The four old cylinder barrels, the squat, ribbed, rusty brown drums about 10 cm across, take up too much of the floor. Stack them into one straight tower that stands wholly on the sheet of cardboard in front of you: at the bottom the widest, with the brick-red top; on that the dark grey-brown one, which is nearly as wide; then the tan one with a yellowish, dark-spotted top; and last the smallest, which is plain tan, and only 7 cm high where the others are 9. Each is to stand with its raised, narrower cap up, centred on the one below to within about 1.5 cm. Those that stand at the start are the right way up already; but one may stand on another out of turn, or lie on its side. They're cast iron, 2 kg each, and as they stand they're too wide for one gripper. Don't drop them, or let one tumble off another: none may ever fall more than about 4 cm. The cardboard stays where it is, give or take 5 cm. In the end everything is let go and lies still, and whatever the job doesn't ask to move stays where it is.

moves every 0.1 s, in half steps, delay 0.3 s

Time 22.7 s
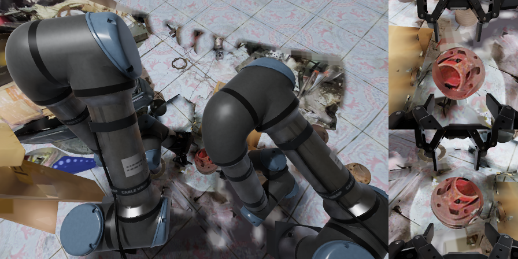C568 R512731301447583516530500595088 L486731309553583483470500405087

R494548502500500500494 L504548500
R494546502 L504546500
R494542502 L504542500
R496536501 L504536500
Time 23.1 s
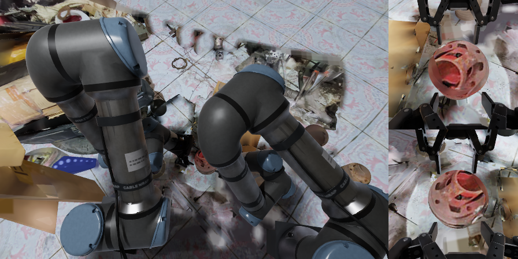C568 R511737301448584516530501595077 L487737308552584483470500405075

R496532501 L504532500
R496530501 L504530500
R496526501 L504528500
R497522503 L504522500
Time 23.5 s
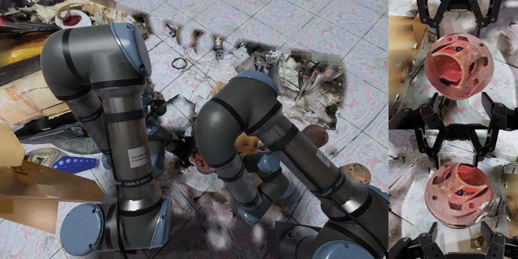C568 R511742301448584516530501595077 L487742308552584483470500405075

R495514504 L504514500
R495506504 L504506500
R493498503 L506500500
R493494503 L507494502
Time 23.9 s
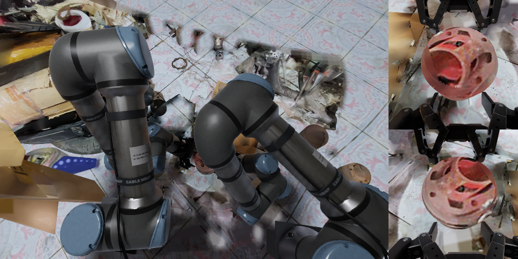C568 R511745301448584516530501595077 L487745308552584483470499405075

R493490503 L507492502
R491486505 L506490500
R493486505 L506488500
R493486505 L506486500
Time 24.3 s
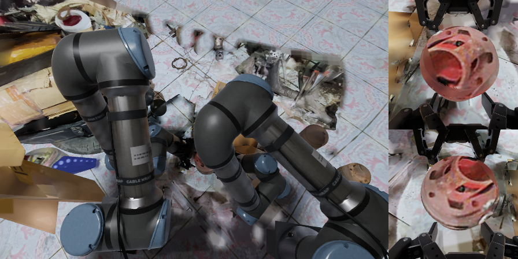C568 R510745301448584516530501595077 L488745308552584483470500405075

R491484505 L506486498
R489484506 L507486497
R489480506 L506484498
R491478505 L506482498
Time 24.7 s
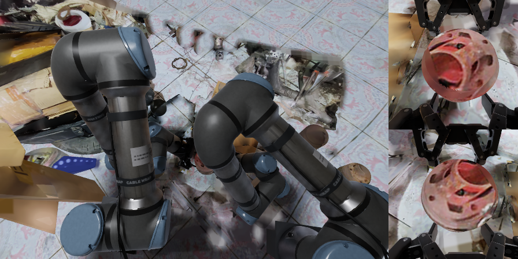C568 R510744301448584516530501595077 L488744308552584484470500405075

R491476505 L506482498
R491476505 L506482498
R491480505 L506486498
R491484505 L506490498
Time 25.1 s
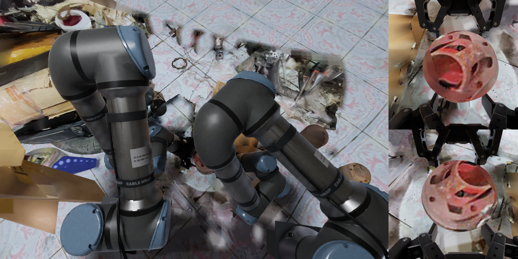C568 R510743301449585515530501595077 L488742308552584484470500405076

R491488505 L506492498
R491490505 L506494498
R491492505 L506496498
R491492505 L506496498
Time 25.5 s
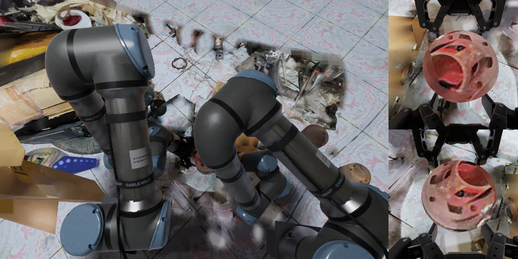C568 R510741301449585515530501595077 L488741308551584484470500405076

R491492505 L506496498
R491492505 L506496498
R489486506 L507492495
R489480506 L507486495
R491472510 L510478498
R493466511 L513472500
R499464520503496503500 L517468506499498498500
R505462524503494503500 L523466510499496498500
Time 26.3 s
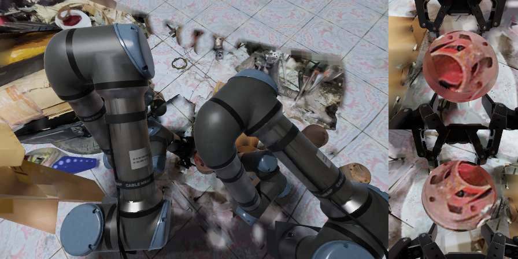C568 R510741301449585515530501595077 L488740308551584484470500405076

R509464531503490503500 L526470514499492498500
R515466535503488503500 L532472518499490498500
R519468538503488503500 L535474519499490498500
R519470540503488503500 L536476523499488498500
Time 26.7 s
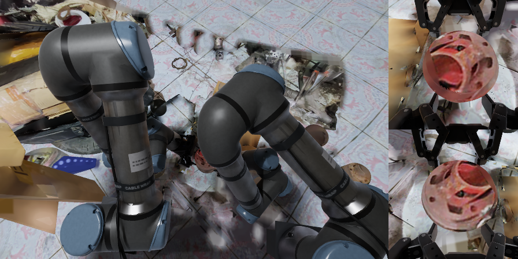C568 R511737303449585515529501596077 L489737309551585485471500404076

R518470542501488504500 L537476525501488497500
R518472542501486504500 L535478525501488497500
R518472542501486504500 L535476525500488496500
R518472542501486504500 L535478525500488496500
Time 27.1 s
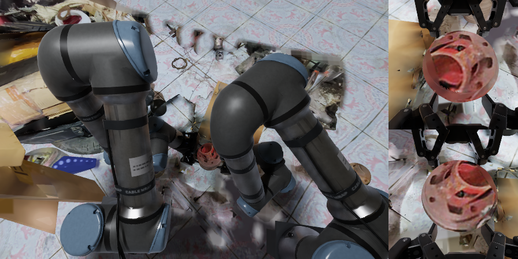C568 R514735306449585512525501597077 L493734312552585487476499403076

R520474542503486503500 L537480525500488496500
R520478542503486503500 L537482525501488497500
R521480544503484503500 L538484526501486497500
R521480544503484503500 L538484526499486498500
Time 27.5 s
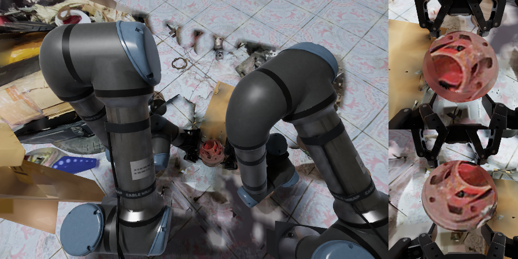C568 R518733310448585509519501598077 L496732315553584490482500402076

R521482545501484504500 L538484526499486498500
R520482542501484504500 L538486526499486498500
R521484544501484504500 L538488526501486497500
R521486544501482504500 L538490526501486497500
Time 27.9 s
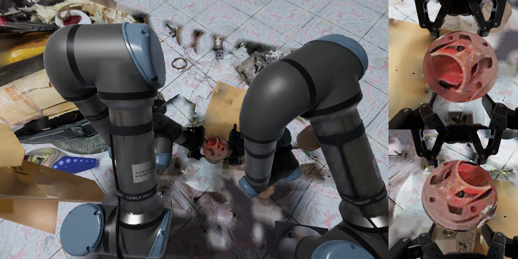C568 R521731315448585506514501599077 L499731318553585493487500401076

R521488544501482504500 L540492528501484497500
R521488544501482504500 L540494528501484497500
R521488544501482504500 L540494528501484497500
R521488544502482506500 L540494528501484497500
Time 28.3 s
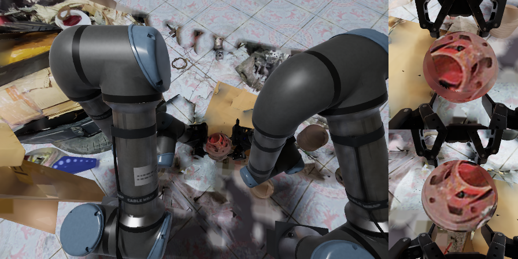C568 R524731319447585503508501600077 L502730320553585496493499400076

R521488544502482506500 L540494528501484497500
R517488539502484506500 L535494525501486497500
R517490539501484504500 L535496525501486497500
R517492539501482504500 L536496527501486497500
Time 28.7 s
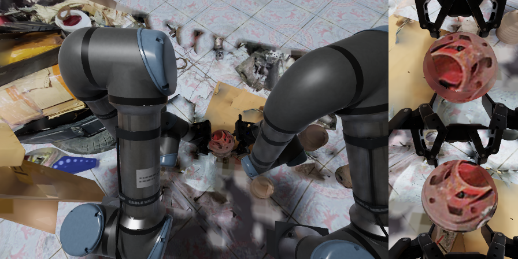C568 R529731324447585499500501600077 L507730324553585500501499400076

R517492540501482504500 L538496528501484497500
R518494542501482504500 L538498528501484497500
R520494542501482504500 L541498529503484497500
R520494542501482504500 L541498529503484497500
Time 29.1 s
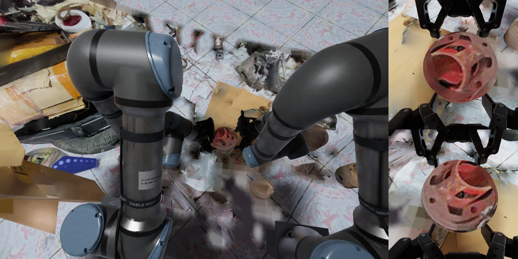C568 R532731328447585495494501600077 L510730326553585503508499400076

R520494542501480504500 L542496531503484497500
R517494539501482504500 L538496528503486497500
R517494539501484504500 L538496528503486497500
R517494539501484504500 L539496530503486497500
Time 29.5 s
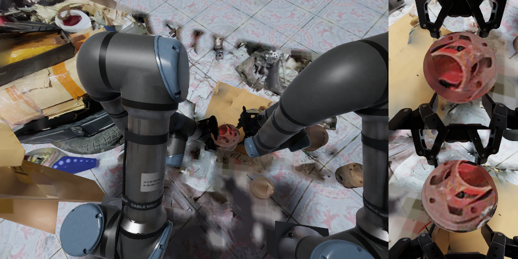C568 R535732333448585492486501599077 L514731329553585507515499401076

R519494538501484504500 L540496532501486497500
R519494540501484504500 L542496533501486497500
R522496541501484504500 L542496533501486497500
R522496541501484504500 L543496535503486497500
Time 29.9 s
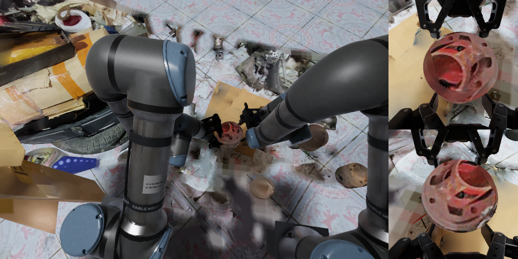C568 R539732337448585488480501598077 L517731332552585511521499402076

R522496541501484504500 L543496535503486497500
R520498537500484504500 L542496533503486497500
R520500537499486503500 L542496533503488497500
R520502537499486503500 L542496533503488497500
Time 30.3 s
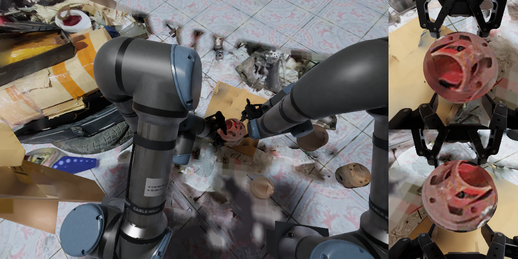C568 R542732342449585486474500596078 L521732336551585514528499404076

R522502536499486503500 L543496535503490497500
R522502535499488503500 L543496535503490497500
R522506535499488503500 L543500535503492497500
R521510533499490503500 L543504535503492497500
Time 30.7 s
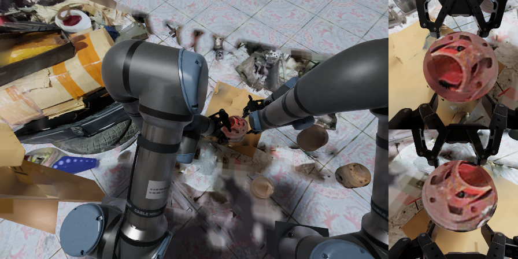C568 R546733346449584482468500595078 L525733339550585517533499406076

R520514531501490502500 L541506534502492499500
R518522525501492502500 L537514529
R514528520 L531520527
R508528514 L525522521
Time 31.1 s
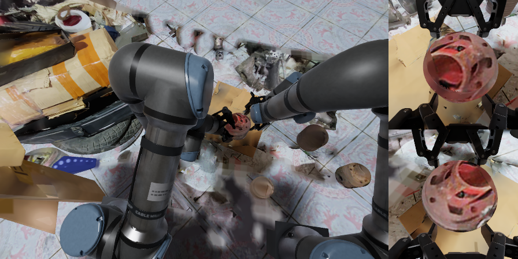C568 R549734351450584480464501593078 L529734342550585519537499407076

R503528507 L519520516
R499526503 L515518511
R496524501 L512516510
R494522500 L512514508
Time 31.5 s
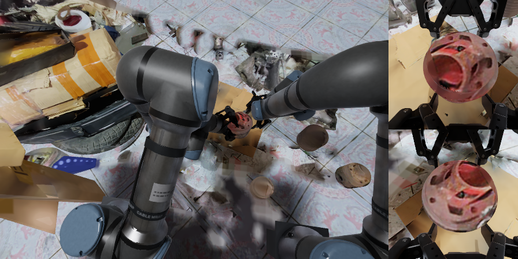C568 R551738353451585480462500593078 L531737344549585520539499408076

R494518500 L510512509
R496514500 L509508507
R496512500 L507504508
R498508501 L507502506
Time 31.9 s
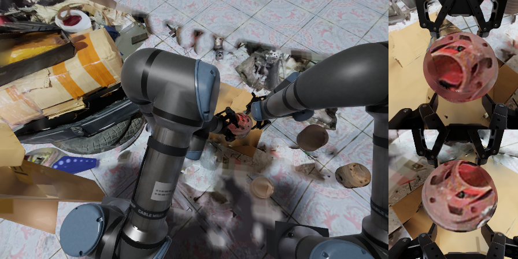C568 R552741353451585479462500592078 L531740345549585520539499408076

R498508501 L505500507
R505504502499500503511 L499500503503502497511
R513502506499500503511 L491502499503502497511
R520488507499500503511 L485488495503502497511
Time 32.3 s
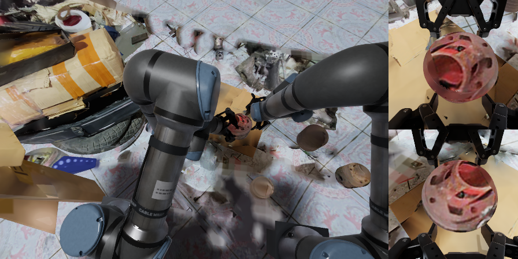C568 R552742353451584479462500592077 L531742345549585520539499408076

R527472509498500501511 L480474493501502497512
R528450513500500500506 L476454488
R529426515 L477430490
R538404511 L496406491
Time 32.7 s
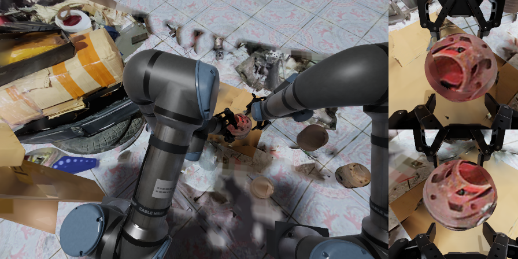C568 R553743353450584479462501592088 L530742344550584521538500408087

R544388505 L515390490
R568384494 L551386487
R587386487 L581388482
R604392480 L604394480
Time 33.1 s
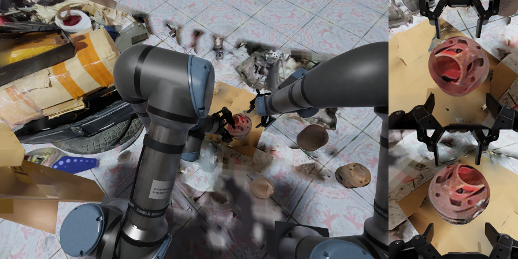C568 R557734355450584479462501592088 L528733343550584520538500408087

R613398477 L616400478
R609408478 L616408480
R605416478 L612416479
R593426480 L601426483
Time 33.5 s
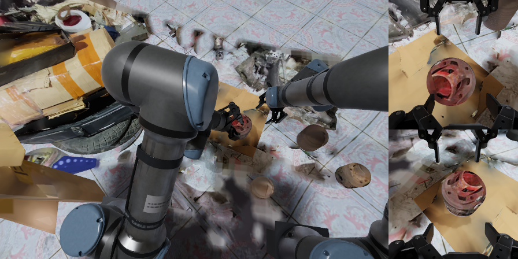C568 R567721353450584479462501592088 L537720341550584520538499408087

R585434483 L591434485
R573442485 L581444487
R564448489 L570450488
R548462492 L555462492
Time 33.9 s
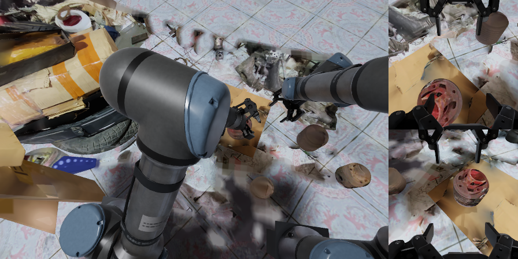C568 R579712350450584478462501592088 L550711339550584520538499408087

R535472496 L541472495
R521482499 L527482498
R513490500 L517490500
R506494500 L513494501
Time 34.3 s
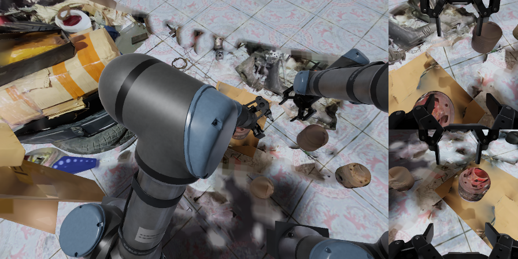C568 R586706349450584479462501592088 L558706337550584520538499408087

R503496501 L510496503
R500500500 L500500500
L500500500
hold
